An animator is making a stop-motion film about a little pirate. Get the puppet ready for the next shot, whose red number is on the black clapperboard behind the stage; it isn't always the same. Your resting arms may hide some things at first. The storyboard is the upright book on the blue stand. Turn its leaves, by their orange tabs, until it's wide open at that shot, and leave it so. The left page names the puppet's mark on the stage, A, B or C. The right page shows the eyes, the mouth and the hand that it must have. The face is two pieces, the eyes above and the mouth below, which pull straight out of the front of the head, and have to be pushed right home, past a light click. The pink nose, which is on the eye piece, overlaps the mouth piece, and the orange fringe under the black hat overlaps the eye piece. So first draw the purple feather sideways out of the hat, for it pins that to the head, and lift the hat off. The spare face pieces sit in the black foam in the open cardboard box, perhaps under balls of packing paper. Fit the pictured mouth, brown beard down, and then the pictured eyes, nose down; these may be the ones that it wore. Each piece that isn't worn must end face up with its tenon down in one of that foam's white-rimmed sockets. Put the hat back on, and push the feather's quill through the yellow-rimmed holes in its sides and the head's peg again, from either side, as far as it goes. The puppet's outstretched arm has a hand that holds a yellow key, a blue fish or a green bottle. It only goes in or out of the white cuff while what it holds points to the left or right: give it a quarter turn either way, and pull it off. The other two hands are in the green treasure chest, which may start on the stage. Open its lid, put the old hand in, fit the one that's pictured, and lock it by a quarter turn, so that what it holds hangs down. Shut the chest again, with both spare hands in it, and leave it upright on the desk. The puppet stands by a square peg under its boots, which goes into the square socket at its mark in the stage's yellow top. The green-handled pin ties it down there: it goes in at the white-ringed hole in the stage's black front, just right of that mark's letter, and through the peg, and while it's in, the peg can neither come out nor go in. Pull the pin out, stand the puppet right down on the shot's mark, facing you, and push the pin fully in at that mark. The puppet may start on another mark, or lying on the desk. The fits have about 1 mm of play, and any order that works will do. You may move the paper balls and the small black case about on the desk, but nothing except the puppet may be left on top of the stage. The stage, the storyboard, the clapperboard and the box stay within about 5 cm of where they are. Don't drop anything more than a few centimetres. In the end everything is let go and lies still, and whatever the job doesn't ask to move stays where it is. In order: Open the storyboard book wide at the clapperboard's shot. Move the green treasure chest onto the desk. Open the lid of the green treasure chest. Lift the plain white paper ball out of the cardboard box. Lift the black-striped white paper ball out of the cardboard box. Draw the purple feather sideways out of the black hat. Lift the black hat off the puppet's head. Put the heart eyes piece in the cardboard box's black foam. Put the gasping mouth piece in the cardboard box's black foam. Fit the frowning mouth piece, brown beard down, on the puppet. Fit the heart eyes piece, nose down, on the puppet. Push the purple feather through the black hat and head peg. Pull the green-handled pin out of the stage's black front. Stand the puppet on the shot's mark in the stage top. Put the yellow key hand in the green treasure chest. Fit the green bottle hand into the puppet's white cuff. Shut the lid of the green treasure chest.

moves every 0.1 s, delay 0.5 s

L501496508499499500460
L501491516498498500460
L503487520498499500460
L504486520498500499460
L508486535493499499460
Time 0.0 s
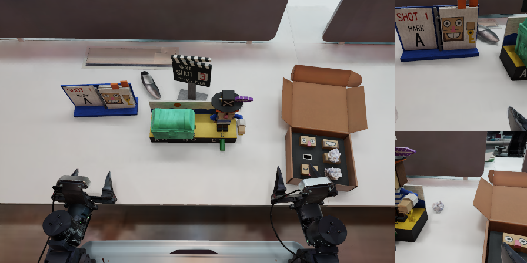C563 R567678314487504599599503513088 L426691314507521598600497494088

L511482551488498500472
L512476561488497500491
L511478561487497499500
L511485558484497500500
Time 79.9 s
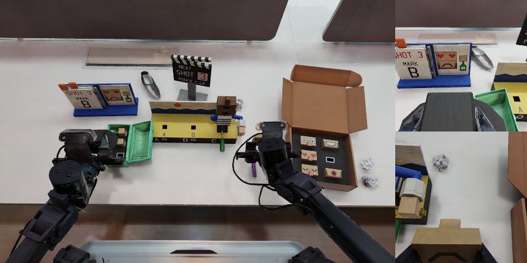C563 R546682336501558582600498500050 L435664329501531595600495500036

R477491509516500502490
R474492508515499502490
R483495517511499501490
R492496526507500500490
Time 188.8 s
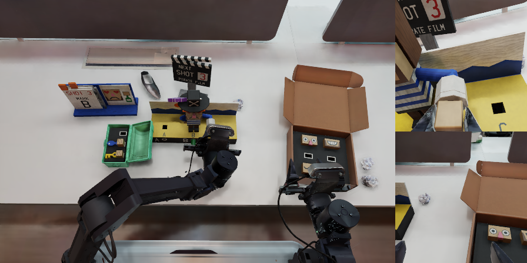C563 R572672316496521598600502504071 L512692350500526597599512497020

L502502497
L502502497
L501501498
L501501498
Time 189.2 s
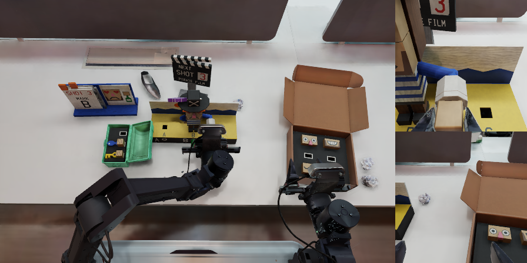C563 R572672316496521598600502504071 L512692350503526596600495498020

hold
hold
hold
hold
hold
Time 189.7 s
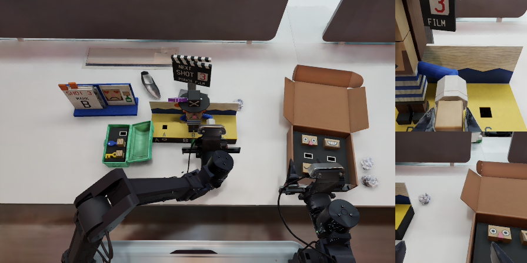C563 R572672316496521598600502504071 L512692350503526597600495498020

L500501500500500501518
L500501500500500500518
L501495501501499498511
L501491503502499497500
L501492503502499497500
L500493502502499498500
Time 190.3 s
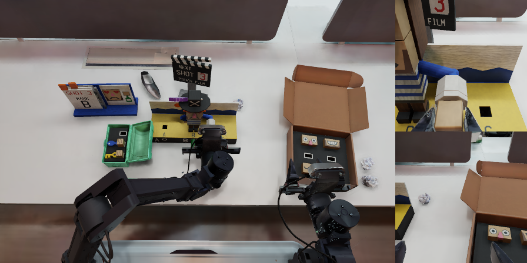C563 R572672316496521598600502504071 L512693350504527596600496497023

L500494502
L498494488
L496492475500499501500
L487495468497497510495
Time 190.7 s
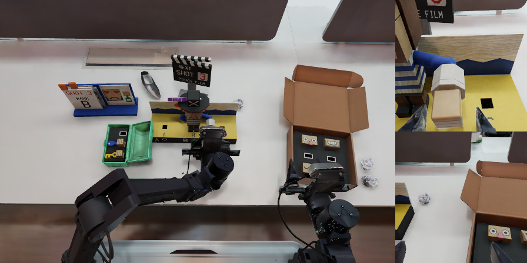C563 R572672316496521598600502504071 L512694349504528596600498497036

L477501469494496518495
L466508473492494527495
L460511475490492531495
L457511475490492534495
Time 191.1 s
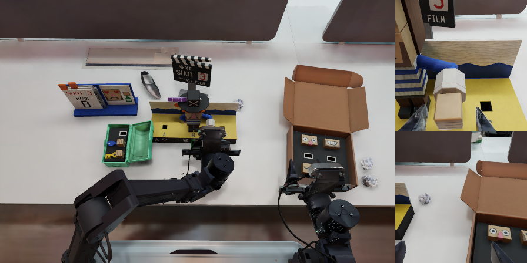C563 R572672316496521598600502504071 L512692347503527596600497497036

L456509475490492534500
L463506480492493529500
L469505484494494523500
L475506486495496519500
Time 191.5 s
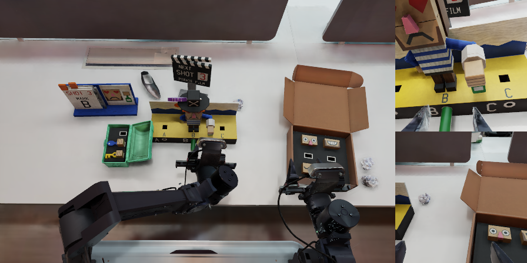C563 R572672316496521598600502504071 L504691336492533594598519502031

L477504487496496517500
L472504483494495522500
L464505479493494528500
L457504477491493533500
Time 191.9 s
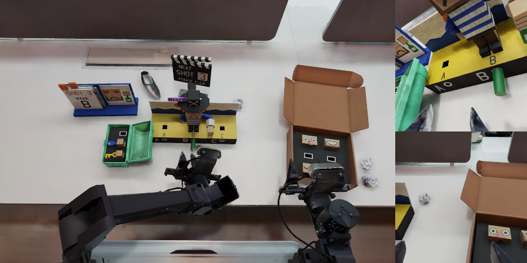C563 R572672316496521598600502504071 L492693329473537589586550505028

L456502478491493535500
L462502494494495524500
L469505508496497513500
L482503510499499505500
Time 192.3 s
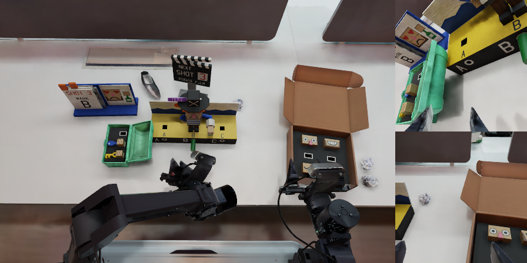C563 R572672316496521598600502504071 L482695322458536583571571504028

L494499504500501504500
L499497499500502504500
L498497499499501504500
L497497500499501504500
